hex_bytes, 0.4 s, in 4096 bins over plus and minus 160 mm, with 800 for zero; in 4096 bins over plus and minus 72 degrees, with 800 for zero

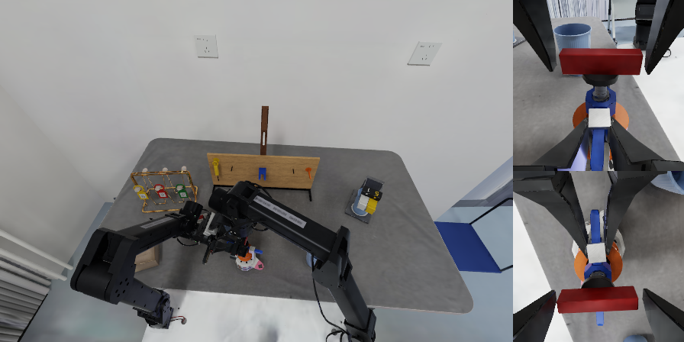R -31 675 302, 1 100 -1, 31 0 95, 68. L -66 719 310, 94 30 -19, -20 1 -98, 16. Camera 845, 1 75 67, 100 -1 0

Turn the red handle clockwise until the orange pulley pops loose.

7FE7FE7FF80280781F7B78008008007FE8017F7FFF
